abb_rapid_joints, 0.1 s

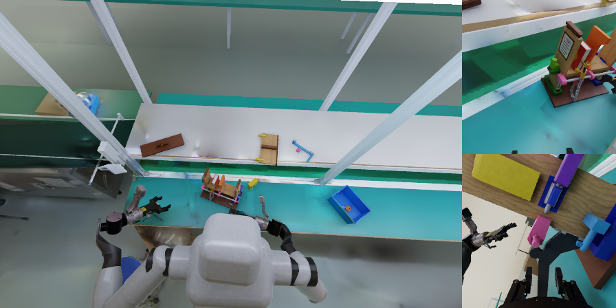R joints -17 28 -24 -90 64 26 48, 269 -3 67, 30 95 1, 36 -10 -93, 32. L joints 55 40 -51 -117 -33 30 -61, 268 365 163, 56 -55 -62, -58 -80 18, 69. Camera 12 8 1196, 49 1 -87, 6 -100 2
T_ROB_R: MoveAbsJ [-16.8,28.3,-23.7,-90.2,64.5,26.3,47.7], vmax, fine, tool0;
T_ROB_R: g_MoveTo 32.0;
T_ROB_L: MoveAbsJ [54.8,39.9,-50.7,-117.1,-32.5,30.4,-61.4], vmax, fine, tool0;
T_ROB_L: g_MoveTo 68.7;

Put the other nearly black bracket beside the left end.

T_ROB_R: MoveAbsJ [-20.3,32.9,-20.9,-90.7,65.8,25.6,51.9], vmax, fine, tool0;
T_ROB_R: g_MoveTo 33.5;
T_ROB_L: g_MoveTo 69.6;
